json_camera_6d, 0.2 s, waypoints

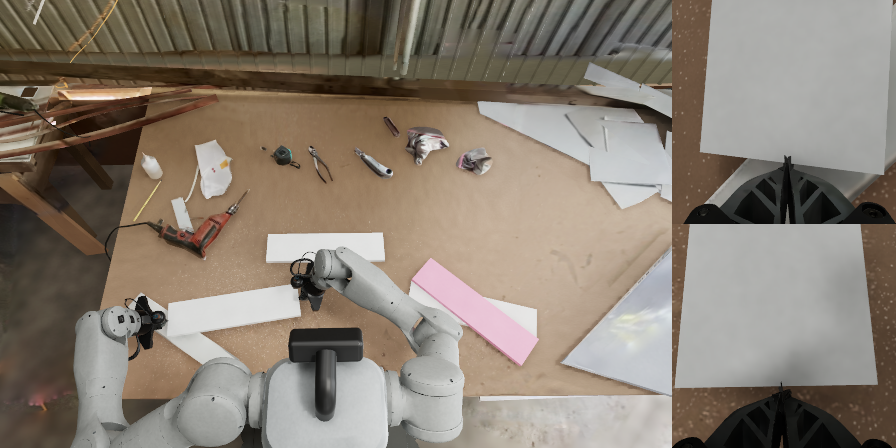R -111 234 1293, -42 49 76, -14 -86 48, 0. L -522 296 1254, 20 18 96, 24 95 -22, 0. Camera 1292, 1 -49 -87
{"right": {"position": [-0.111, 0.234, 1.293], "rotation": [-0.896, -0.099, -0.433, -0.139, -0.864, 0.484], "gripper": 0.000}, "left": {"position": [-0.522, 0.296, 1.254], "rotation": [0.950, -0.273, -0.149, 0.237, 0.945, -0.224], "gripper": 0.000}}

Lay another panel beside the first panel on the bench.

{"right": {"position": [-0.056, 0.219, 1.296], "rotation": [-0.890, -0.106, -0.443, -0.139, -0.862, 0.487], "gripper": 0.000}, "left": {"position": [-0.459, 0.265, 1.270], "rotation": [0.943, -0.250, -0.221, 0.202, 0.955, -0.219], "gripper": 0.000}}
